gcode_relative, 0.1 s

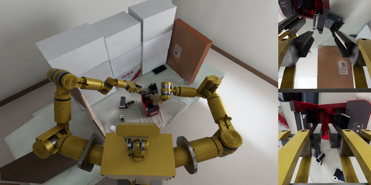R 470 -99 158, 46 17 -87, -82 -31 -49, 13. L 517 -16 260, 38 -53 -76, 83 56 2, 45. Camera -193 -15 1255, 56 2 -83, 2 -100 -1

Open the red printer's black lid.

T1 G91 G1 X0.0 Y0.0 Z0.0 A0.0 B0.0 C0.0 S14.1
T2 G91 G1 X-1.6 Y3.2 Z-5.6 A0.8 B0.3 C-2.5 S45.2
